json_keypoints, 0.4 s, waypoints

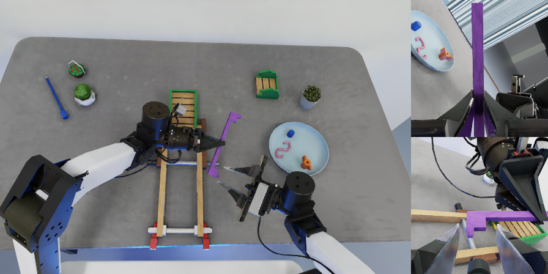R 266 -106 160, 48 85 -22, 83 -35 43, 35. L 347 -90 182, -1 -99 -15, -48 -13 87, 10. Camera 3 -1 842, 48 -7 -88, -1 -100 8
{"right": {"points": [208.3, -207.8, 186.3, 242.7, -96.1, 147.6, 288.6, -115.6, 171.5]}, "left": {"points": [348.3, 28.9, 200.0, 339.8, -91.6, 194.3, 354.1, -87.7, 168.7]}}

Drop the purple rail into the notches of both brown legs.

{"right": {"points": [199.5, -222.6, 188.6, 233.2, -110.9, 149.3, 279.1, -129.9, 172.9]}, "left": {"points": [359.3, 35.1, 203.4, 346.5, -82.7, 182.1, 357.6, -79.3, 165.9]}}
